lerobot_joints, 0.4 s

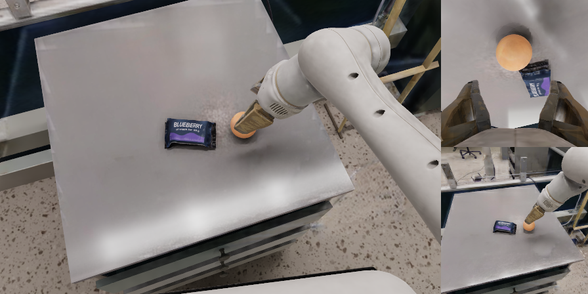R joints -7 9 29 79 14 70 -223, 509 -92 99, 23 41 -88, -88 48 0, 83. Camera 154 4 740, 40 -4 -91, -12 -99 -1
{"j1.pos": -7.0, "j2.pos": 9.3, "j3.pos": 28.7, "j4.pos": 79.4, "j5.pos": 13.6, "j6.pos": 70.4, "j7.pos": -223.0, "grip.pos": 51}

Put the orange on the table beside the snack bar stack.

{"j1.pos": -6.5, "j2.pos": 8.9, "j3.pos": 28.1, "j4.pos": 77.6, "j5.pos": 13.6, "j6.pos": 72.2, "j7.pos": -222.5, "grip.pos": 52}
